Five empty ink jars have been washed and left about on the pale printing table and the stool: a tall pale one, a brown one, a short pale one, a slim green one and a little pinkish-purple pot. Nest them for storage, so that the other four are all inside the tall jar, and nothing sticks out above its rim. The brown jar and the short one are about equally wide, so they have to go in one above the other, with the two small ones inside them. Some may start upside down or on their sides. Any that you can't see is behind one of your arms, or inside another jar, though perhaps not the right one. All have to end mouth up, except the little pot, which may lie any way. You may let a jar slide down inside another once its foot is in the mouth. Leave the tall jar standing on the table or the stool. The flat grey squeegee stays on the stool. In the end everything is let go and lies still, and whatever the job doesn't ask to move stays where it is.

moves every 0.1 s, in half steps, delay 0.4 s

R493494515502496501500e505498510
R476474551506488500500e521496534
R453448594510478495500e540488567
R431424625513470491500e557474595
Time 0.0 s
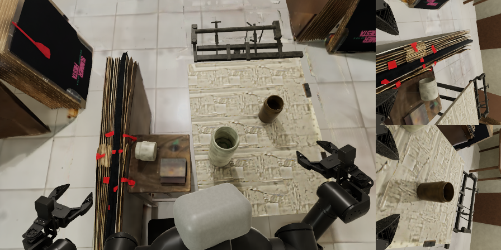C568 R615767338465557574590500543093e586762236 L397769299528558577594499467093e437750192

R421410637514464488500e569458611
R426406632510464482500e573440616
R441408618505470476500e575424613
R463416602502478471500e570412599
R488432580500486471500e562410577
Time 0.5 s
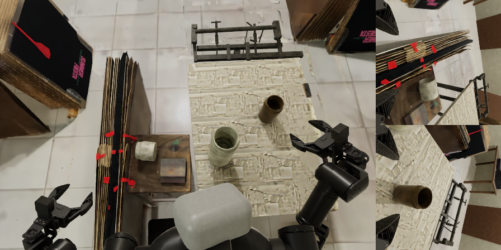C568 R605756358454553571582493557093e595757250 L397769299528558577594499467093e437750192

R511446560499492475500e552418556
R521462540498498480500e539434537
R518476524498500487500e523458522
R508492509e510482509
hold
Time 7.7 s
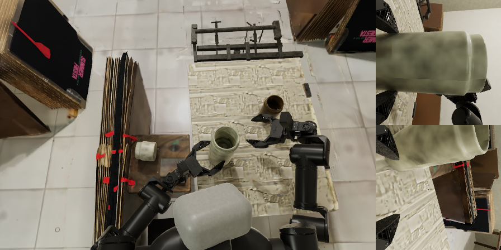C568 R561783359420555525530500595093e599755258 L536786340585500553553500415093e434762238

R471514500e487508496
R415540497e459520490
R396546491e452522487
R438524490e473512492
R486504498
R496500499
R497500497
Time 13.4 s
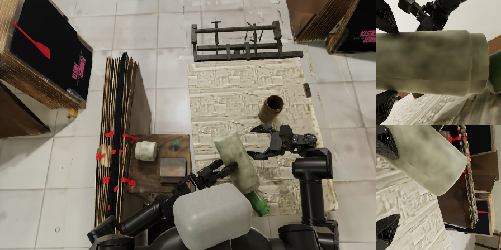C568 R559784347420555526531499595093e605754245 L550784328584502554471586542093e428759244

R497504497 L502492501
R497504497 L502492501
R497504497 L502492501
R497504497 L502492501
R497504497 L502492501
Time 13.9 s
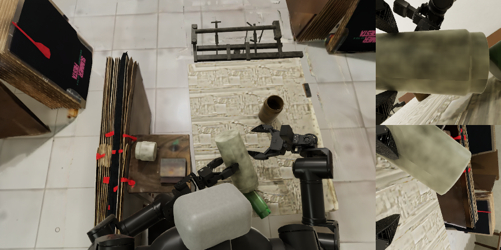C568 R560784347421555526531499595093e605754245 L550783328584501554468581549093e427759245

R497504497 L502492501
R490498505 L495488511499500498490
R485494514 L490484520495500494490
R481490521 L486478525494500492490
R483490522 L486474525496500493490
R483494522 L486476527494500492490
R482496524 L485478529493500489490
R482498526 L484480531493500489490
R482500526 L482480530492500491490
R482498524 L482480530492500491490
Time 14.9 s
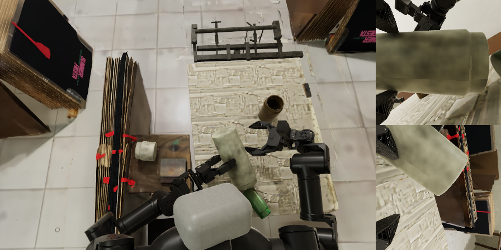C568 R557783351420555526530500595093e605754250 L547783332584502554470585543093e426758247

R483500522 L485482529494500492490
R483500522 L485484529494500492490
R483502522 L482484530493500489490
R482500524 L482484530493500489490
R482502524 L482484532492498491490
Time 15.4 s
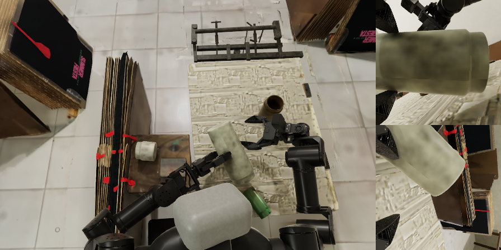C568 R553782358420555526530499595093e603754256 L543781338585502553476591534093e425757250

R482500526 L482484532490498491490
R482502524 L482484530492500491490
R482502524 L482486532490500491490
R482502524 L482486532489498488490
R482502524 L482484532489498488490
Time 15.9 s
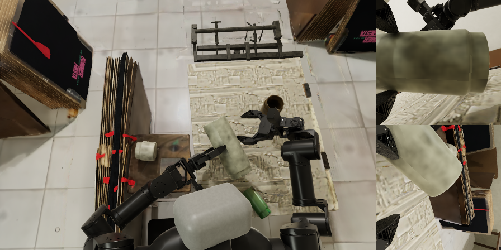C568 R549782364420555526530499595093e600753262 L539781344585502553482595525093e424756252

R487502523 L486484527491500489490
R488502519 L488484526493500489490
R492502512 L492484519496498493490
R492502512 L493486517489498488490
R492504514 L492486519478500483490
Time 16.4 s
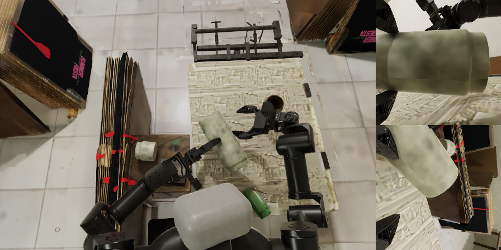C568 R545782369420555525530500595093e597752267 L535782350585502553489598514093e424754256

R492502512 L492486519481500486490
R496500507 L495484515464498472490
R499502502 L500486508440498457490
L499488504427498451490
L499488504422498447490
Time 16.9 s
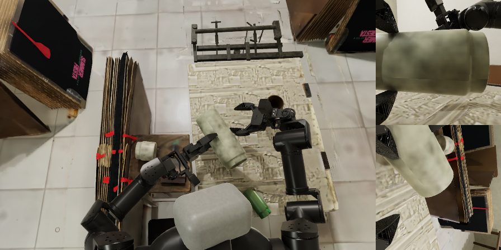C568 R542782373420555526530500595093e596751271 L533782353585502553498600500093e425754257

L499488504422498447490
L501488504420498446490
L500482506424498448490
L501476504430496447490
R499508498 L500478506458496466490
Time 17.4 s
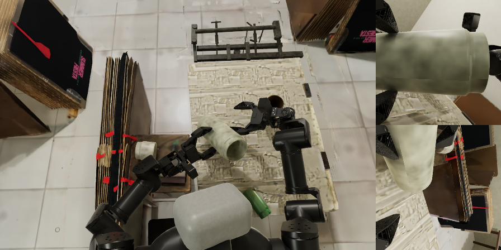C568 R542782374420555526531499595093e596751271 L533782354585503553534574442093e429757255

R498512499 L503486503486500485490
R498514499 L503488505493500489490
R498512499 L503490505495498490490
R498510499 L501490504495498490490
R496510499 L501490504495500490490
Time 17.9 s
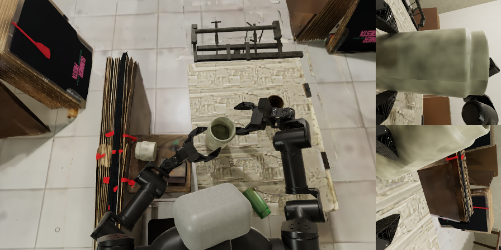C568 R543783374420555526530499595092e595751271 L532783354585503553552515416093e433760249

R496510499 L501490504496500493490
R498508499 L503488505498498493490
R498508499 L503488505500498494490
R499510498 L503492505e495496509
R497510497 L501494502499500496490e495496511
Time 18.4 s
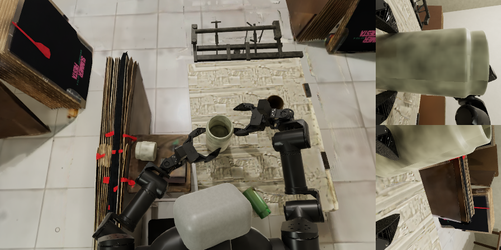C568 R542785374420555526531500595092e595751271 L532786354585503552552505415093e435760249

R497510497 L502496501
R497510497 L502500501
R497510497 L504502501499500498490
R497510497 L504504501
R495512496 L502508501
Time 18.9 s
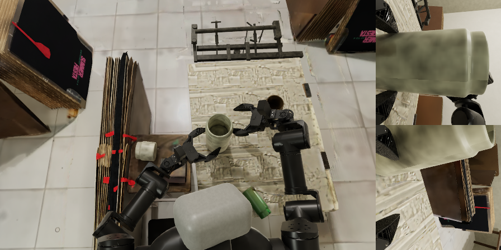C568 R543787374420555526531499595092e595751271 L532786355585501553553502415093e435760250

R493510496 L502508499
R493506496 L501506498
R493504496 L501506498
R491502495 L501506498
R491502495 L501506498
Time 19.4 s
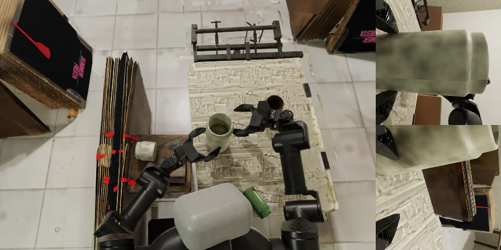C568 R543789374421555526531499595092e595751271 L532786355585500553553501415093e435760251

R493502496 L501506498
R492500498 L501506498
R490500497 L501506498
R490500497 L501506498
R501500502 L501506498498500499514
R512500510 L501506498
R523500515 L501506498
R524496518
R545464516 L481472486
R565432513 L461442476
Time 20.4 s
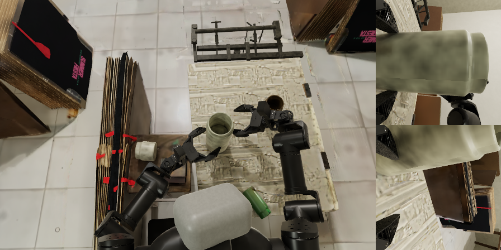C568 R543790374420555525530500595093e595751271 L533786355585500553553501415093e435760250

R581412516504504499500 L450422472
R579410509 L450420472
R579410488 L470426482
R578406469 L489430495e460480500
R577410459 L498428501e470482510
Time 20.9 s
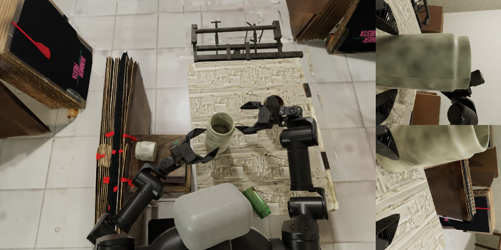C568 R552783375420554524529502596093e599748273 L528780352585501553553500415093e429759247

R576412456e572464463 L499430502
R547446477e551472476 L498454501
R524484497504502495500 L497478503
R503500503 L497496503
R505498506 L497496503
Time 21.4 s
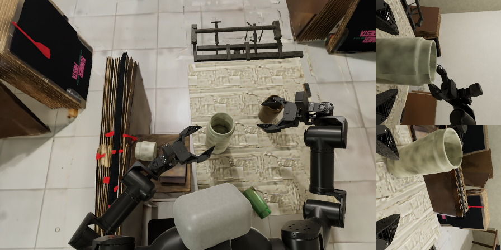C568 R570760367419553524529502596093e610743270 L523763349585501553553500415093e417754244

R506496506 L497494503
R506496506 L497494503
R505496504 L497496503
R503498503
hold
hold
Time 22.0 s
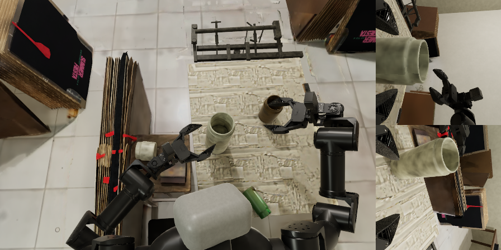C568 R573756365420554525530500596093e616740267 L523759349585500553553500415093e416753245

hold
L494510498502504507500e489492507
L475540494509516524500e467474519
L439582488517528549500e440450532
L382618489517534568500e420424536
L318634493513538581500e410402533
L256632499506534590500e411388525
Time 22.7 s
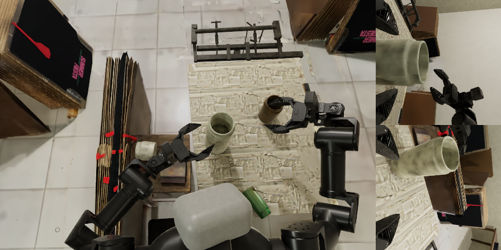C568 R574756366420554526530500595093e616740267 L522760348586502550550504414093e413750246

L214604499500526590500e421384512
L206568492492516581500e436392497
L247534486489508564500e455414489
L337512486492502539500e474448490
L435504493497500516500e491480495
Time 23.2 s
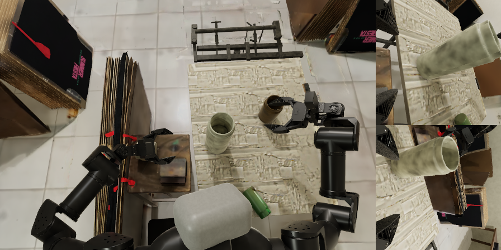C568 R574756366420554526530499595093e616740267 L480790345579556524505533406093e395731253

L489504495
L501504496
L501504496
L501504496
L501504496
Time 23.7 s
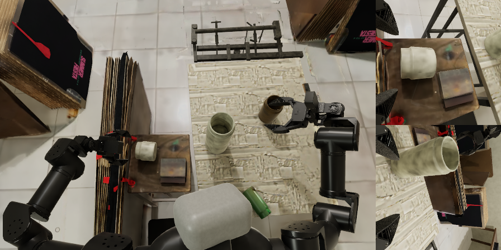C568 R574756366420554526530499595093e616740267 L436796343552584517488527404093e386714252

L501502496
hold
hold
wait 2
L514530508e512524514
L549594525500502500500e544570541
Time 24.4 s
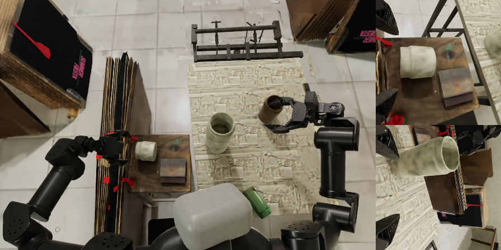C568 R574756366420554526530499595093e616740267 L437797342552584516487526404093e387716253

L592644528499504498500e574602558
L595626512497506497500e571584549
L550558501e537540522
L507512504
L496498505
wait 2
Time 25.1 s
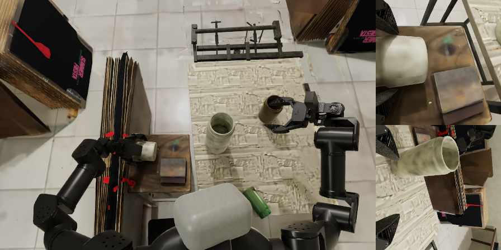C568 R574756366420554526530499595093e616740267 L451819346552584514484526405092e397730260

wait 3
L500500500500500500460
L500500500500500500460
L500500500500500500460
L500500500500500500460
L500500500500500500460
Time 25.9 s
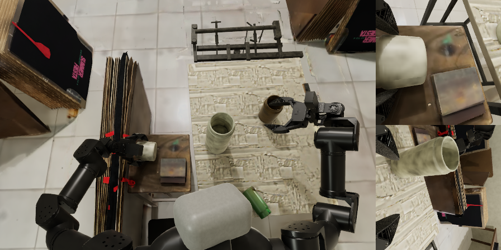C568 R574756366420554526530499595093e616740267 L451820347552584514484526405090e398731261

L500500500500500500460
hold
hold
hold
hold
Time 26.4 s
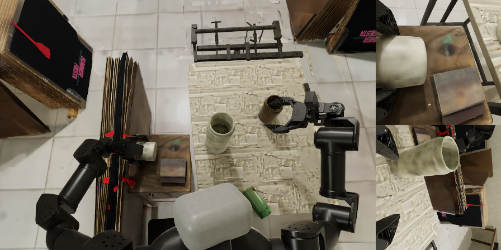C568 R574756366420554526530499595093e616740267 L451820347552584514484526405084e398730261

L500460500
L500420500
L498436508
L500474508
hold
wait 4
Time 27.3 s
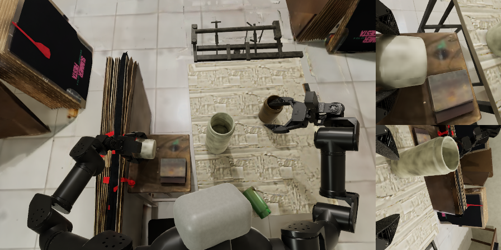C568 R574756366420554526530499595093e616740267 L451810347552584514484526405084e394727259

L508486507504504499490e499498502
L537452524521518498490e498494506
L578400540542536498490e497486511
L616350544559552497490e495480517
L647312526573566499490e494474521
L660292488584576500490e494470521
L665288437591586505490e492466520
L651308389593592510490e492462520
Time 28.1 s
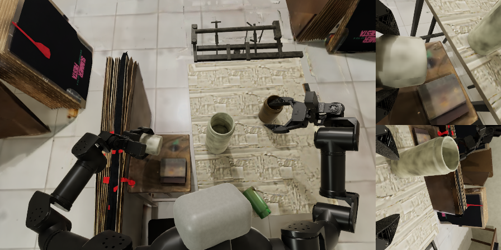C568 R574756366420554526530499595093e616740267 L462797351556580521467544416084e394725260

L628342353592596515490e494460521
L590392335587592524490e494460519
L551438338581584531490e493462517
L518476357574574533490e494464513
L494500389565562534490e495468509
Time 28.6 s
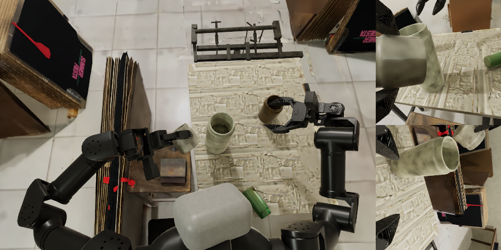C568 R574756366420554526530499595093e616740267 L501750336572563527432573510084e392717265

L480512423553548533490e497472510
L479512454541534525490e496478505
L484508476523520513490e498488501
L494502494509508505490e498496499
hold
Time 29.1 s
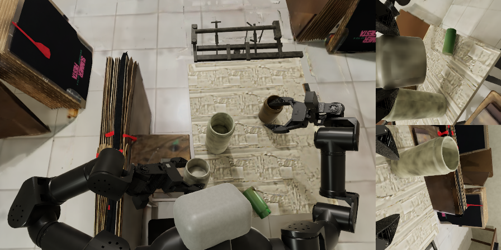C568 R574756366420554526530499595093e616740267 L509741300569570520454521586084e391709268

hold
hold
hold
hold
hold
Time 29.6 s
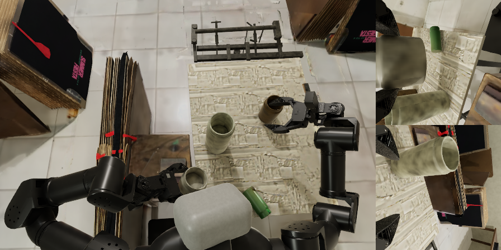C568 R574756366420554526530499595093e615741267 L506743296565573522464504593084e390706269

R513506512503508503500e492508498
R546524541510526507500e474528488
R590562561512548514500e451550477
R624604552509562517500e434564463
R638640521503566518500e428562455
R621646487497558516500e434550455
R579608474495538511500e455532468
R530548484496516505500e481512486
R506510495
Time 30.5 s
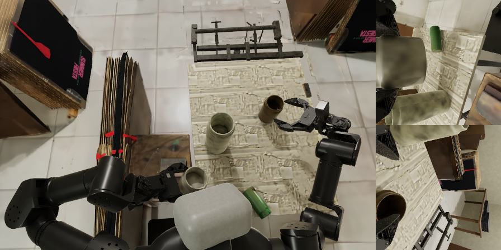C568 R594770378432544558563494578093e606749262 L506743296565573522465503593084e390706269

hold
hold
hold
hold
R492508512e499498510
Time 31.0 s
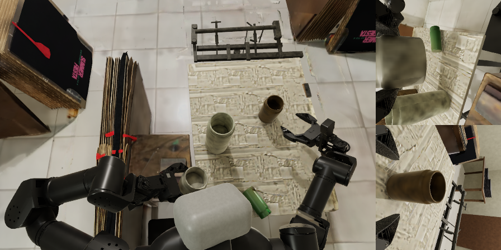C568 R608787375444542572579499562093e597756257 L506743296565573522464503593084e390706269

R475526542e492494533
R449544572499500502500e484488560
R429550583e479482571
R427544574e480480567
R449526549e485484548
R477510520e495490524
R494502505
hold
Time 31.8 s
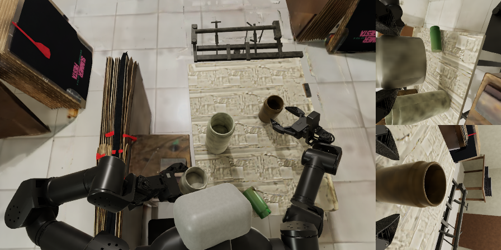C568 R598796389445542572579499561093e595754266 L506743296565573522464503593084e390706269

hold
hold
R500502500498498499460
R500502500498498499460
R502500501500500500460
R500500500500500500460
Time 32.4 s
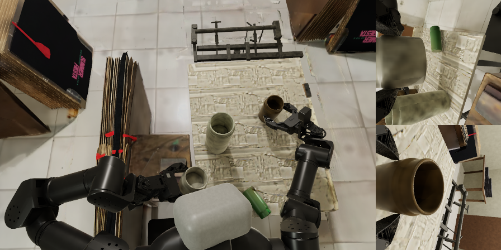C568 R594798393444542572579500561093e593752271 L506743296565573522464503593084e390706269

R500500500500500500460
R500500500500500500460
hold
hold
hold
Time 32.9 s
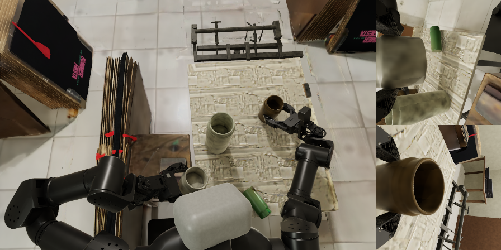C568 R594798393444542571579500562079e593752271 L506743296565573522464503593084e390706269

hold
R500460500
R500420500
R500430506
R500470506
R498498499
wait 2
R498496501
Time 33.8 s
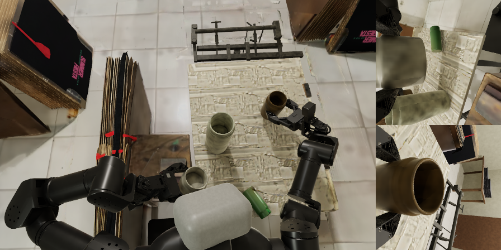C568 R594789393444542571579500562079e593753270 L506743296565573522464503593084e390706269

R498496501
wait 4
L516500490486496492490e502510501
L551496476454488473490e511536499
L582494472417476456490e520566496
L587496495398464450490e525580487
L569508521404462458490e525576480
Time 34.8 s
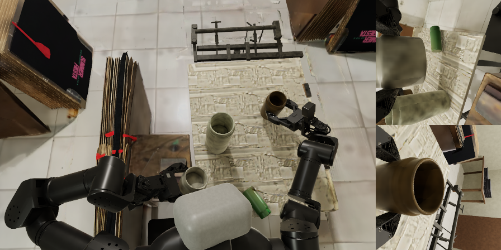C568 R594789393444542571579500562079e593753270 L507742296566572521464505593084e391707269

L541518525435472474490e516554482
L515514511474488490490e508524488
L503506497494498498490
L499500496
hold
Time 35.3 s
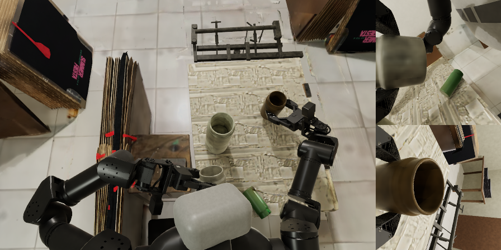C568 R594789393444542571579500562079e593753270 L525740295587549498459574554084e395721267

hold
L499500496
hold
hold
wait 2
R498484508504496495490e504498501
